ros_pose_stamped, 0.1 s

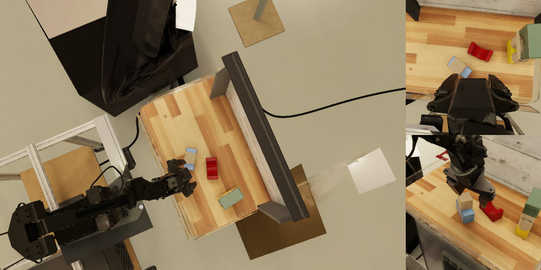R 223 -6 108, 38 3 -92, 10 -99 0, 50. Camera 265 -16 1220, 3 8 -100, 92 -39 0
pose: {position: {x: 0.2227, y: -0.0058, z: 0.1081}, orientation: {x: -0.980, y: -0.050, z: -0.194, w: 0.008}}
gripper: {position: 0.0502}

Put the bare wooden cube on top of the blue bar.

pose: {position: {x: 0.2171, y: -0.0113, z: 0.1118}, orientation: {x: -0.979, y: -0.049, z: -0.195, w: 0.010}}
gripper: {position: 0.0514}
